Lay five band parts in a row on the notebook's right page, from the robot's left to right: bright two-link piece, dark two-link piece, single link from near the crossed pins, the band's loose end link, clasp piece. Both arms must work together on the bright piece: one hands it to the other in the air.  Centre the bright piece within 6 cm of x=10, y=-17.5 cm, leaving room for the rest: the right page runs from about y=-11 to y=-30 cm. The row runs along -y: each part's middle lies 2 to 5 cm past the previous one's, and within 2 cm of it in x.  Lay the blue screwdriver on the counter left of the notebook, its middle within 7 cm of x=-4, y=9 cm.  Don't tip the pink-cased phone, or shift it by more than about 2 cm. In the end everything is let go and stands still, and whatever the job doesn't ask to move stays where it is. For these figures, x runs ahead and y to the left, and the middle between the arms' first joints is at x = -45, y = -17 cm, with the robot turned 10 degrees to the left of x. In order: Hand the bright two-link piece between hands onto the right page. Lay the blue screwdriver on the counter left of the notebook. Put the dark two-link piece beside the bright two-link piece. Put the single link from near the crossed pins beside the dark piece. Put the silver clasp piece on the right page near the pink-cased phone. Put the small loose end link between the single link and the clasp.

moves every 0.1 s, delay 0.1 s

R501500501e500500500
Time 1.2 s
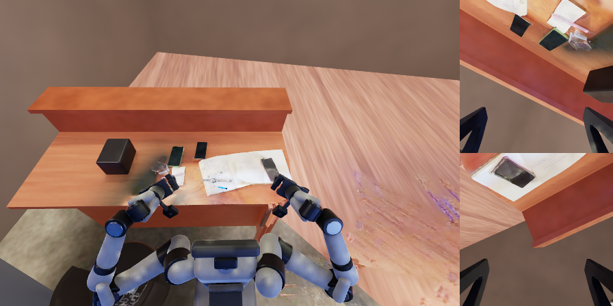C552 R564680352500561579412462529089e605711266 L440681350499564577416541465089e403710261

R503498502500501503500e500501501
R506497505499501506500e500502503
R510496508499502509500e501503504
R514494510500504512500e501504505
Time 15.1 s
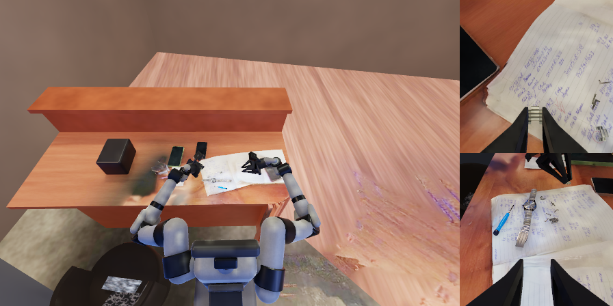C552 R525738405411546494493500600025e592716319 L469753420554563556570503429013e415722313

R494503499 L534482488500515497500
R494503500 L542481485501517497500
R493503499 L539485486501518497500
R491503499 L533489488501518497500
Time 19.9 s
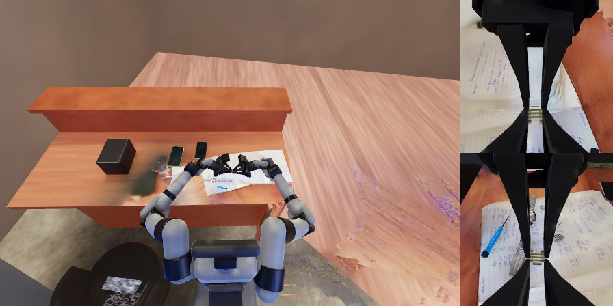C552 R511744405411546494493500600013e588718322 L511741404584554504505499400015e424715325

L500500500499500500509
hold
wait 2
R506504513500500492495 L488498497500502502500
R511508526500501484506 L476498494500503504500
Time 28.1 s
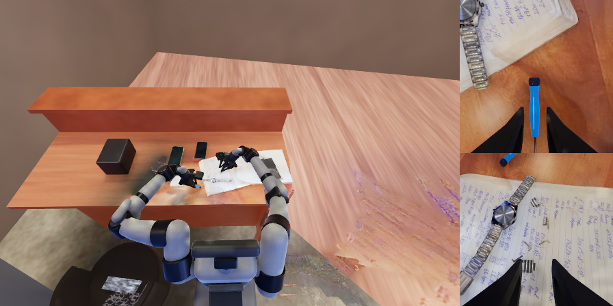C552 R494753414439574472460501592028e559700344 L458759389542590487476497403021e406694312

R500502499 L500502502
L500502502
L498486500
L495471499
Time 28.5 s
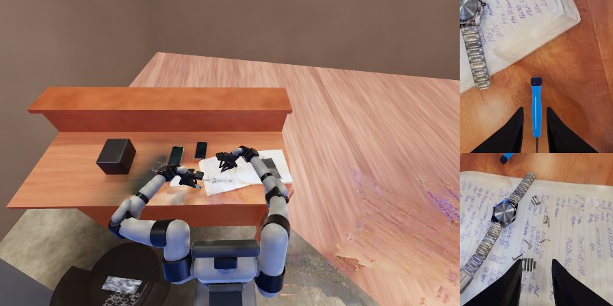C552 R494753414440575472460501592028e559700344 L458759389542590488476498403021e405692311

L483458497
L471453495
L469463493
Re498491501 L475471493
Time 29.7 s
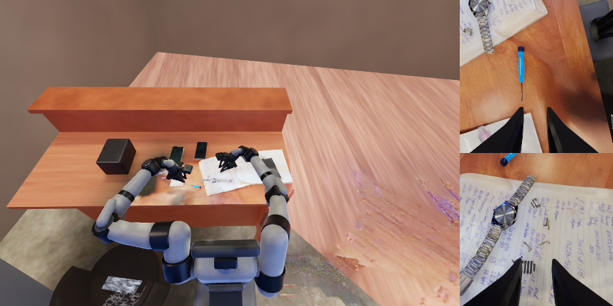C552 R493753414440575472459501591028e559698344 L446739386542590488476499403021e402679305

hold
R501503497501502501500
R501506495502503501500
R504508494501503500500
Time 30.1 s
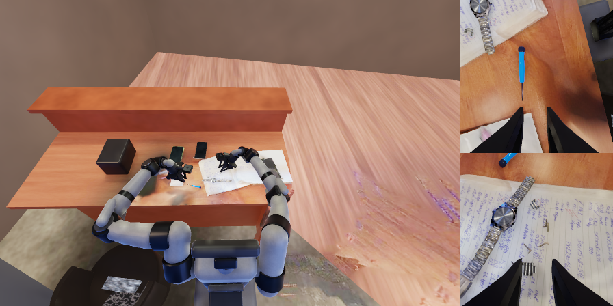C552 R493753413438574474461499592028e560698344 L446739386542590489476499403021e402679305

R504507496
R503507497
R500507498500501501500
R500509497
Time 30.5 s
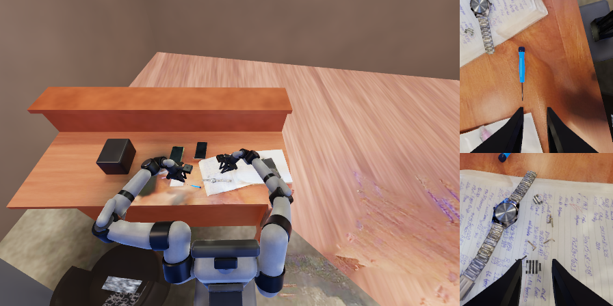C552 R494755413438575476463499593028e563699342 L446739386542590489476499403021e402679305

R500510496
R500506497
R500503498
R500503498
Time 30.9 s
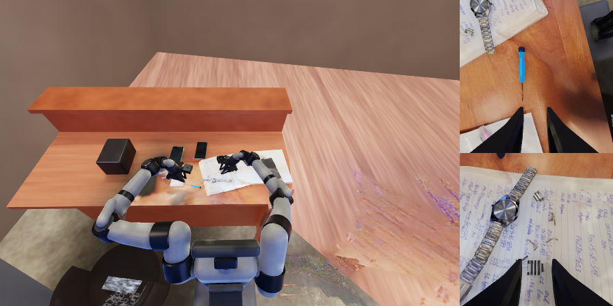C552 R494757412437574477464499593028e564700342 L446739386542590489476499403021e402679305

R500503498
R500503498
R500502498
R500502499
R500502499
R500502499
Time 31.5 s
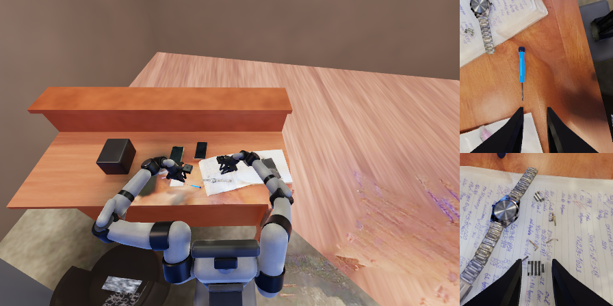C552 R494757412437574477464498593028e564700342 L446739386542590489476499403021e402679305

hold
R500501499500501500495
R500501499500501499495
R501502499500501499492
R501501500499500500492
R501501499499500500492
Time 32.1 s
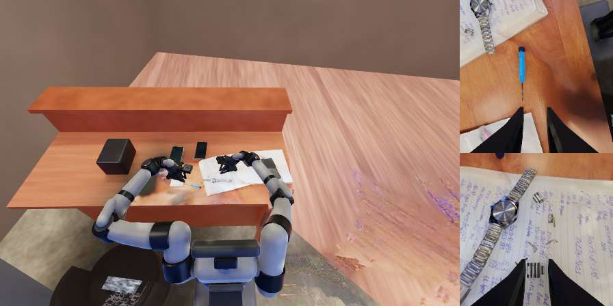C552 R494757412437574478464497593019e564700342 L446739386542590489476499403021e402679305

R501501500500500499495
hold
hold
hold
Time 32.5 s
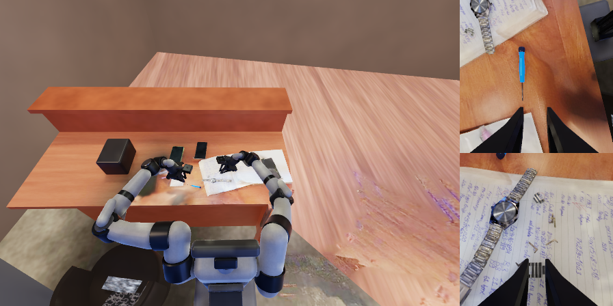C552 R494757412437574477464498593015e564700342 L446739386542590489476499403021e402679305

R501494500500500500506
R501487500
R502482501
R500478503
R498481504
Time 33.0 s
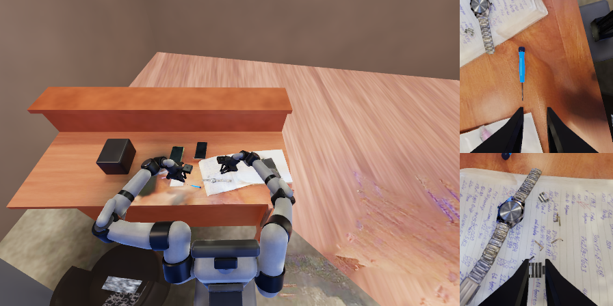C552 R495755411438575476464500593015e566699342 L446739386542590489476499403021e402679305

R498488503
R499492503
R498492502
R498492503
R498493503
R498494502
R499495501
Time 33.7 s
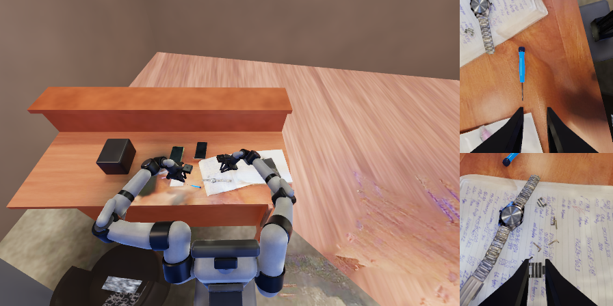C552 R495753411438575477464499593015e566698342 L446739386542590489476499403021e402679305

R499496501
R499498501
hold
hold
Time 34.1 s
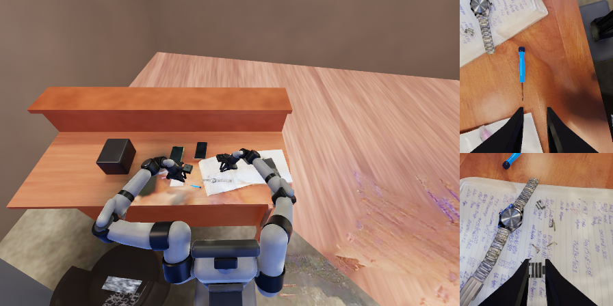C552 R494752411437574477464499593015e567697341 L446739386542590489476499403021e402679305

hold
R513496504500504500500
R526491507499508500500
R542493513499513499500
R550496516500517499500
R549500514500517499500
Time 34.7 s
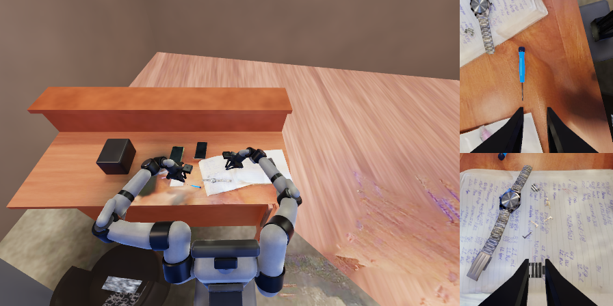C552 R505749415435574483475500597015e572696339 L446739386542590489476499403021e402679305

R547502513499516499500
R535508509499511500500
R525513506500507500500
R513517503500504500500
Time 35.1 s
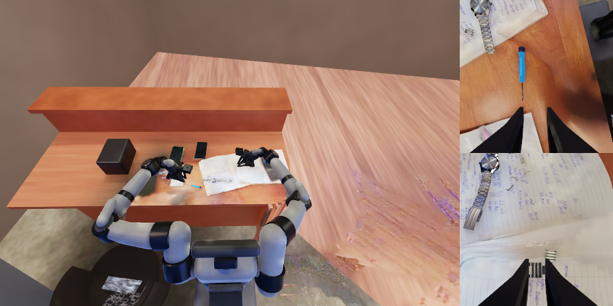C552 R522750420434575496495501600015e579694336 L446739386542590489476499403021e402679305

R506517501
R503513501
R501511501
R499507501501500500514
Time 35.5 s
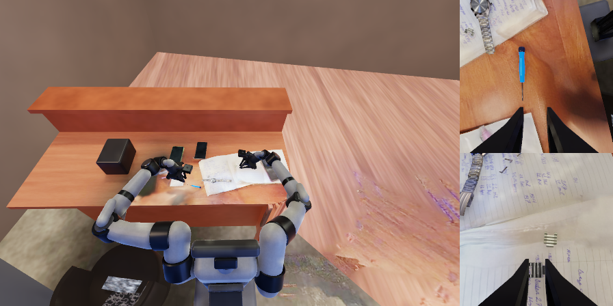C552 R524754420433575496497502600015e580696335 L446739386542590489476499403021e402679305

R500504501501500500509
R501503501
R501503501
R501504500
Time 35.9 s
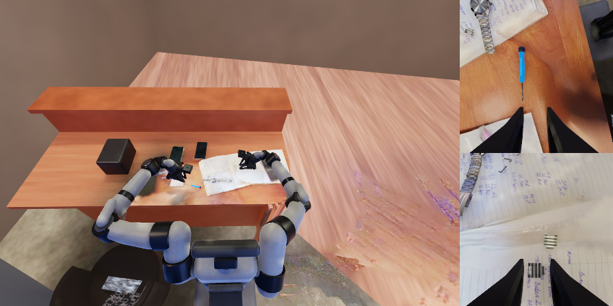C552 R523755420433574496496502600024e579696335 L446739386542590489476499403021e402679305

R501504501
R501497500
R500489500
R499484500
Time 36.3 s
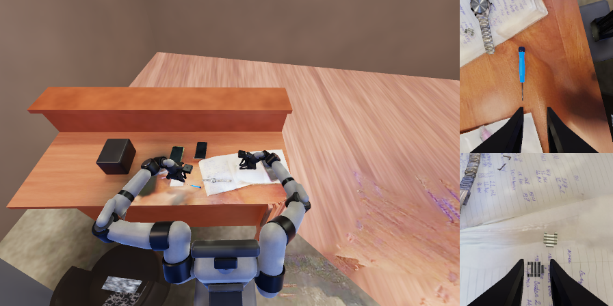C552 R524755421433574497496501600024e580696335 L446739386542590489476499403021e402679305

R500481501
R500488500
R500495499
R500498498
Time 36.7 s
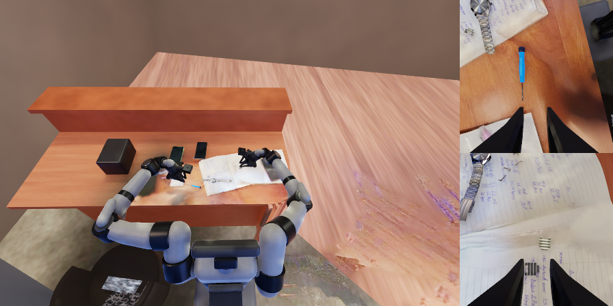C552 R523750421433574498497500600024e580694335 L446739386542590489476499403021e402679305

R500498498
R499498498
R499498498
hold
hold
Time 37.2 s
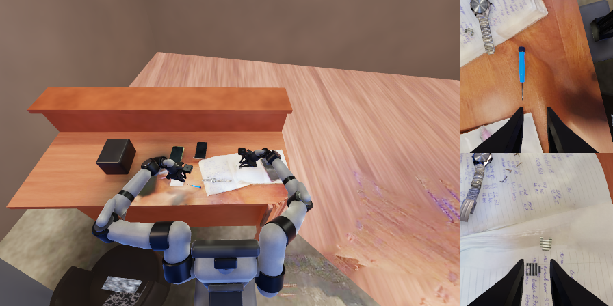C552 R523750421433574498497500600024e581694335 L446739386542590489476499403021e402679305

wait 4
R487500496499505498500
R474500493498510497500
R460496491500514496500
R454495490500518495500
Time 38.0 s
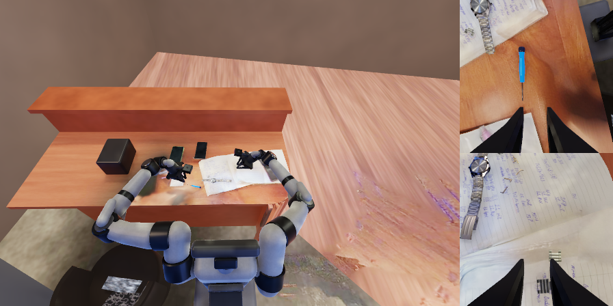C552 R517750418436576502507503600024e581693334 L446739386542590489476499403021e402679305

R451495488499518494500
R452497488499518494500
R447496486499517495500
R446497485499517495500
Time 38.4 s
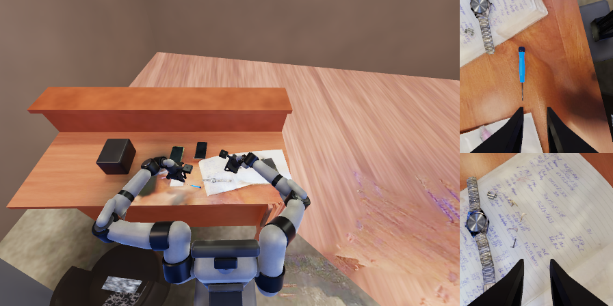C552 R499749413446582517535503594024e576694337 L446739386542590489476499403021e402679305

R447500486499518495500
R446502485498518496500
R458514489498510499500
R473526495498503501500
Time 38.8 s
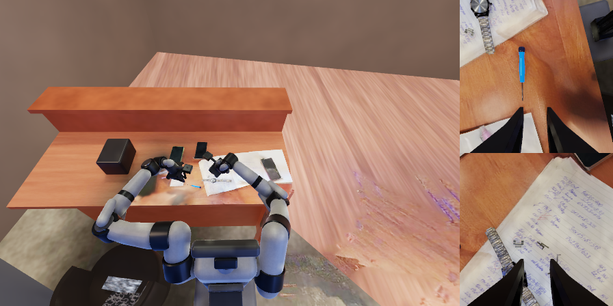C552 R480748407458586528557501582024e560706342 L446739386542590489476499403021e402679305

R495521504
R500508504
R500499504
R499498504
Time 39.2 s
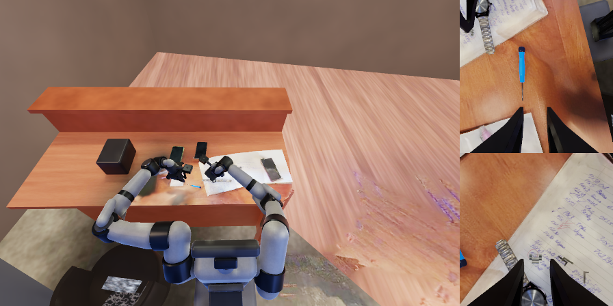C552 R476755407459587527559503580024e555710342 L446739386542590489476499403021e402679305

R499498504
R499499504
R499499503
hold
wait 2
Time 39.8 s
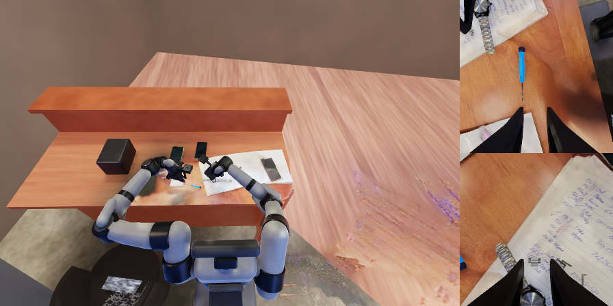C552 R476754407459587528559502580024e555710342 L446739386542590489476499403021e402679305

hold
R499505500
R497508500501501500500
R497510499
R498509497
R499507498500501499500
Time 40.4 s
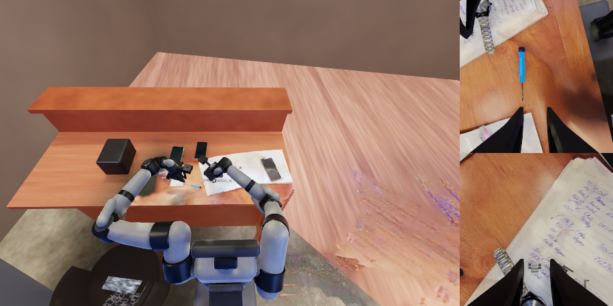C552 R475756408459586530560501580024e554712341 L446739386542590489476499403021e402679305

R500508499
R499511498
R500511499
R500506499
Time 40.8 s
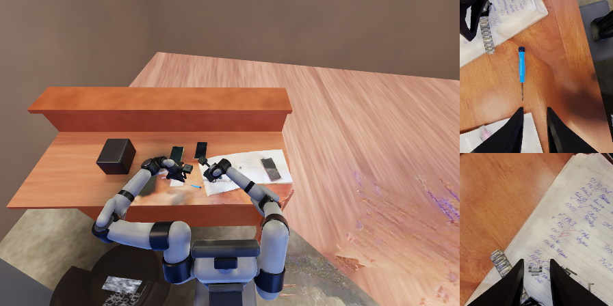C552 R475759408460586531561500579024e553713341 L446739386542590489476499403021e402679305

R499503498
R499502498
R500502498
R500503498
R500503498
R500502498
R500502499
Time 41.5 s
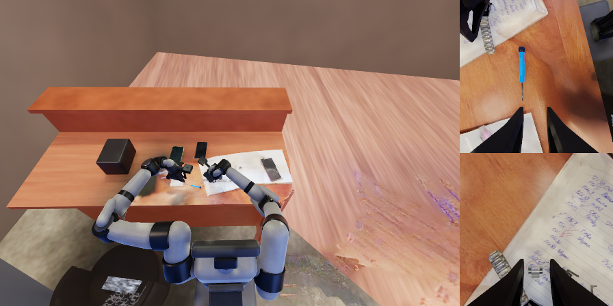C552 R475759408460586531561500579024e553713341 L446739386542590489476499403021e402679305

hold
hold
hold
R500501500
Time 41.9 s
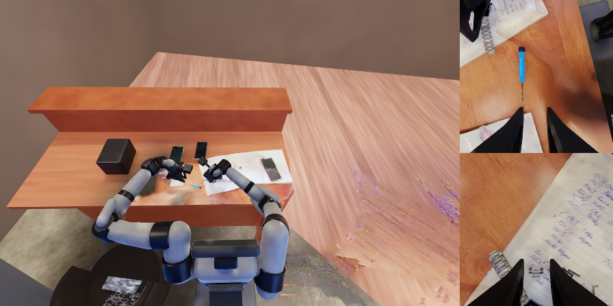C552 R475760407460586531561500579024e553713341 L446739386542590489476499403021e402679305

R500502500
R500501500500500500495
R500501500500500500495
R500501500500500500492
R500501499500500500492
R500501499500500500493
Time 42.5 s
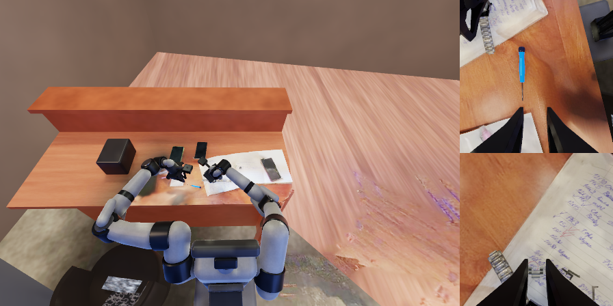C552 R475760408460586531561500579015e553713341 L446739386542590489476499403021e402679305

hold
hold
hold
R500494499499500500495
R500488499499500500506
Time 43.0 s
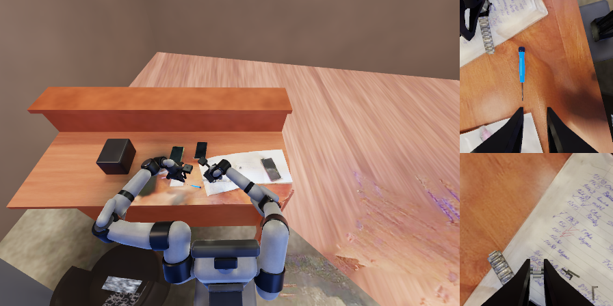C552 R475760408460586531561500579012e553713341 L446739386542590489476499403021e402679305

R500483499
R499480502
R499484503
R499489503
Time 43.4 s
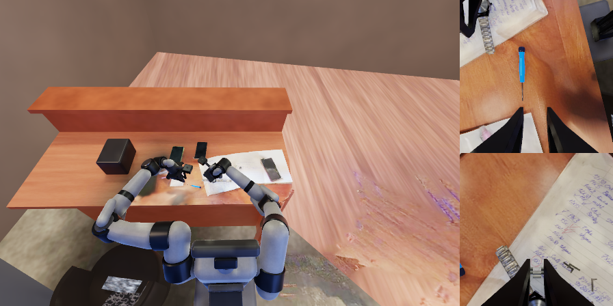C552 R475756407460587529561501579012e553713341 L446739386542590489476499403021e402679305

R500493502
R500494502
R501494502
R500493502
R500494502
R500497501
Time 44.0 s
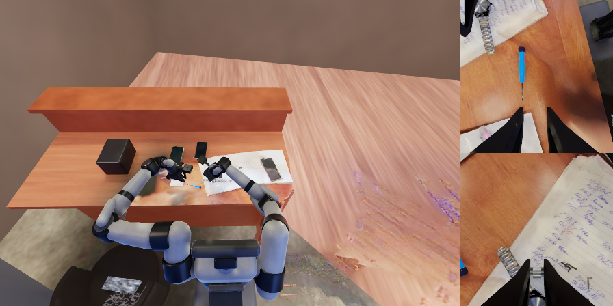C552 R475755407460587529561501579012e553712341 L446739386542590489476499403021e402679305

hold
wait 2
R514493503
R528487506
R545487510
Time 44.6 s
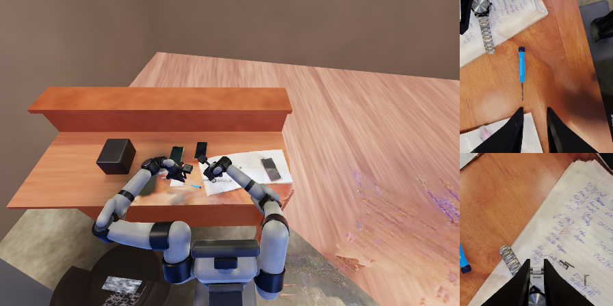C552 R476752407459586530560501580012e555711341 L446739386542590489476499403021e402679305

R553491511
R556497511
R556498513
R557500512e536474486
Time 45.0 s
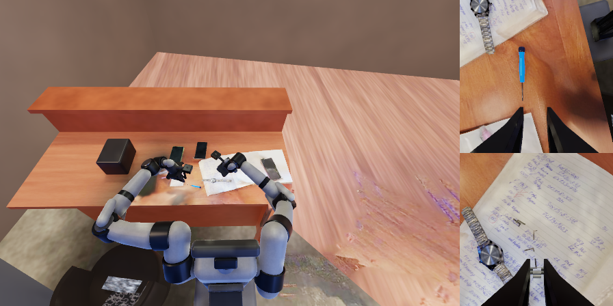C552 R496749411459587529560502580012e569704339 L446739386542590489476499403021e402679305

R558500512e533474485
R556500511500500500500
R556501512
R546506510
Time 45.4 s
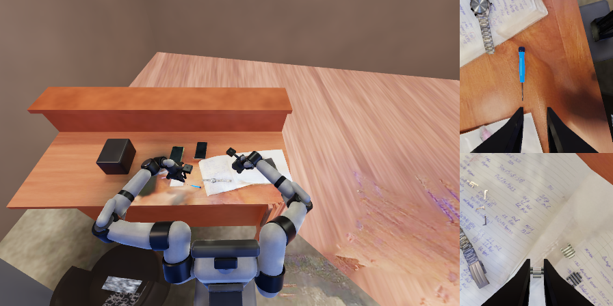C552 R516748416458586529560502580012e581695334 L446739386542590489476499403021e402679305

R536510507
R521515503
R512517502
R507517500
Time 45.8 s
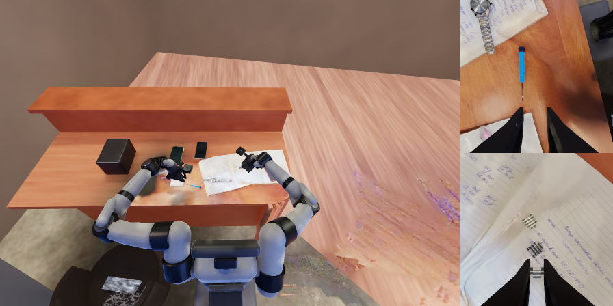C552 R528751419459586530560501580012e586692331 L446739386542590489476499403021e402679305

R505515499
R502508499499500500514
R502505500499500500508
R502504500
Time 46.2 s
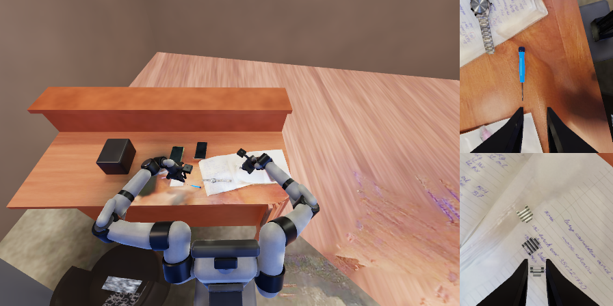C552 R529754419459586530561501580019e586694331 L446739386542590489476499403021e402679305

R502503500
R501503500
R501503500
R501503500
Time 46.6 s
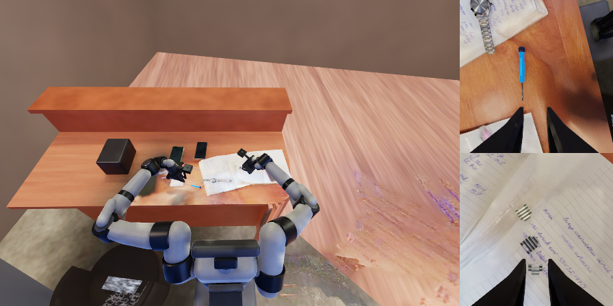C552 R530755419459586529561502579020e586694331 L446739386542590489476499403021e402679305

R500496499
R500488500
R500484500
R499481500
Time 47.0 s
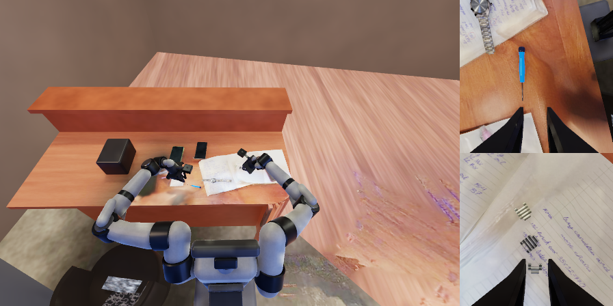C552 R529754419459587529560502580020e586693331 L446739386542590489476499403021e402679305

R500488499
R501494499
R500498498
R500498499
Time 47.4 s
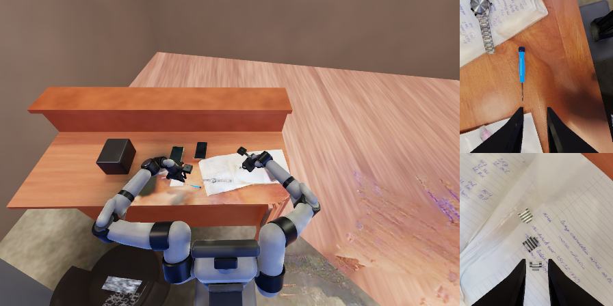C552 R529750419459587529560501580020e586691331 L446739386542590489476499403021e402679305

hold
hold
hold
hold
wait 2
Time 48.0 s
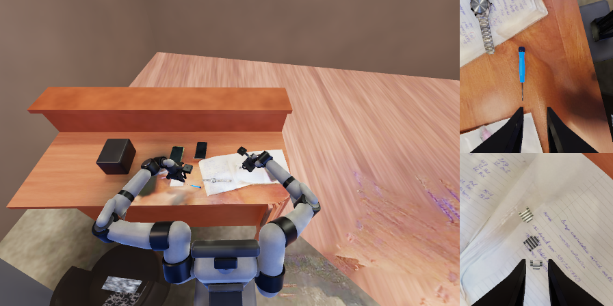C552 R529750419459587529560502580020e586691331 L446739386542590489476499403021e402679305

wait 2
R488498489501493502508
R477496480503486504508
R466495471504479507505
R464496467504476507500
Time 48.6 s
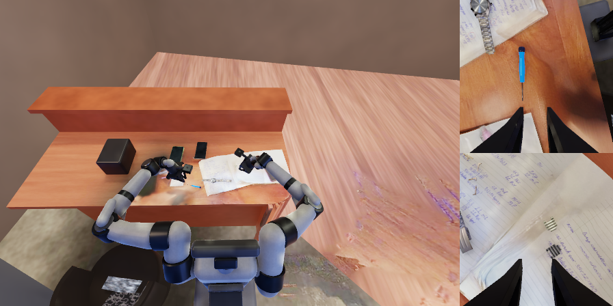C552 R522747413451584525549503587027e589690329 L446739386542590489476499403021e402679305

R465498467504475507500
R465500467503476507500
R477514479502485504500
R486526491501494501500
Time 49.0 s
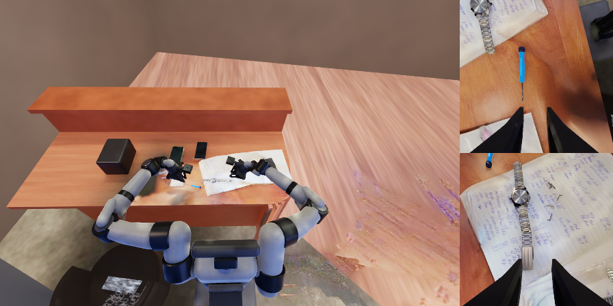C552 R508745400437577510517501599027e591690326 L446739386542590489476499403021e402679305

R495522497
R496510498
R499501502
R499500504
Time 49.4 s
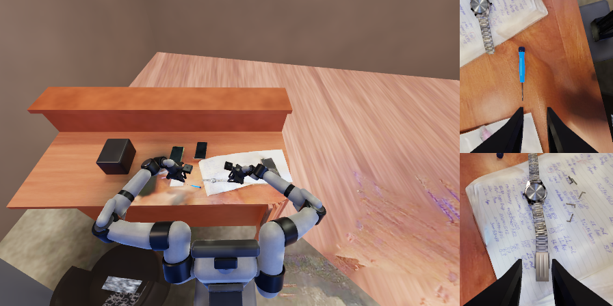C552 R506752397437577506514503599027e591693326 L446739386542590489476499403021e402679305

R499500504
R499500503
R500501502
R501501501
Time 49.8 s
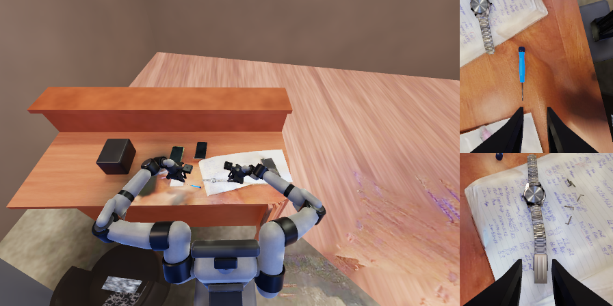C552 R506751397436577507514502599027e591693326 L446739386542590489476499403021e402679305

hold
hold
R498508501
R495515502
R494516500
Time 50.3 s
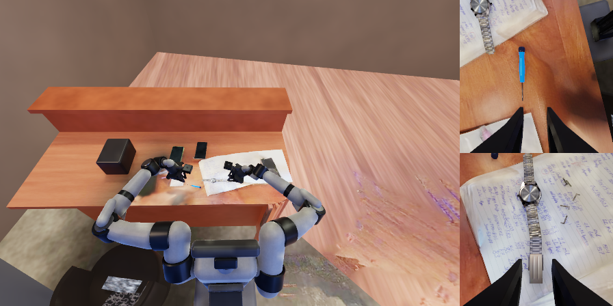C552 R506752399437577509514501599027e590693326 L446739386542590489476499403021e402679305

R494513497
R496509498
R498508498
R499506498500500500495
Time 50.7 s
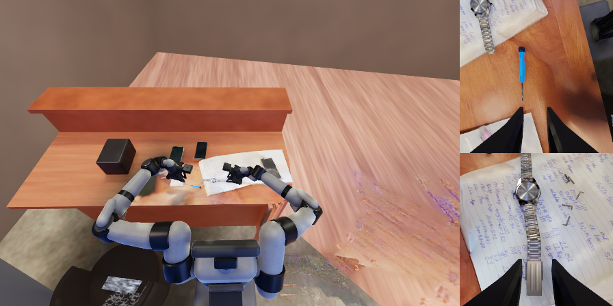C552 R504757399436577509514501599027e589696327 L446739386542590489476499403021e402679305

R499504498500500500495
R499502498499500500492
R499501498499499500492
R499502497499499500492
